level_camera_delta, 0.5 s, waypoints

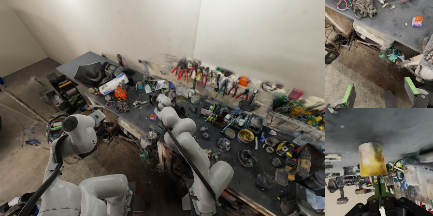R 218 1063 762, 81 51 -28, 32 0 95, 6. L -406 753 465, -2 86 50, 100 1 3, 88. Camera 1152, -2 78 63, 100 2 0

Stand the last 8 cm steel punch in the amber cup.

R497510501500500500496
